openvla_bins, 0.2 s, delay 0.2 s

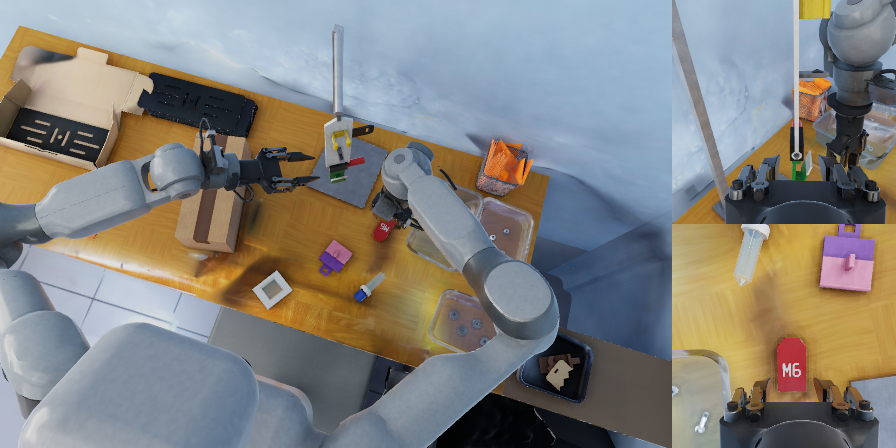R 125 -5 1311, -2 31 95, -86 -49 14, 51. L -50 -118 1133, 87 -10 49, 25 93 -25, 45. Camera 1282, 0 -28 -96

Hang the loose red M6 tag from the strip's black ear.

128 128 130 128 128 128 144 128 128 128 128 128 128 133
